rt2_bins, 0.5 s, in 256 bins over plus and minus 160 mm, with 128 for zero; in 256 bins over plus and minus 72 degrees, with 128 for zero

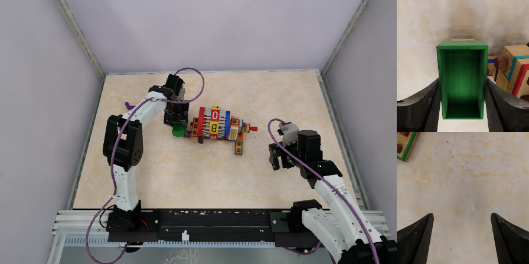R 229 -254 97, 66 25 -71, 35 -94 -1, 75. L 399 144 63, 26 -17 -95, -10 -98 15, 52. Camera -157 25 959, 50 4 -87, 1 -100 -4

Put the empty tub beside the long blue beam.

0 128 128 128 128 128 128 55 127 134 122 131 129 130 155
